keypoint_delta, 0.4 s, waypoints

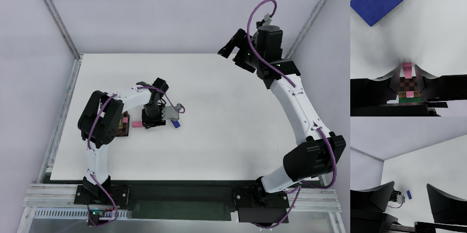R 201 618 598, -27 46 85, 85 53 -2, 92. L -127 928 482, 7 100 0, 4 -1 -100, 43. Camera 945, 0 87 49, 100 1 0

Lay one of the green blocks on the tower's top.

R500500500500500500500500500 L493474498499501488498500516
